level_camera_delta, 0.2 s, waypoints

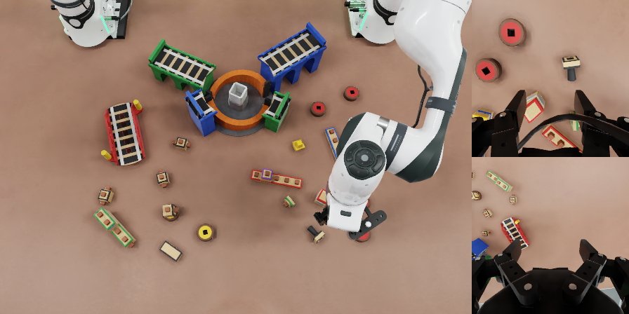R -614 542 313, -2 100 -1, -99 -2 14, 88. L 247 916 158, 9 99 -11, -86 2 -52, 56. Camera 1059, -1 94 33, 100 1 0

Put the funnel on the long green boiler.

L484551463492486497499
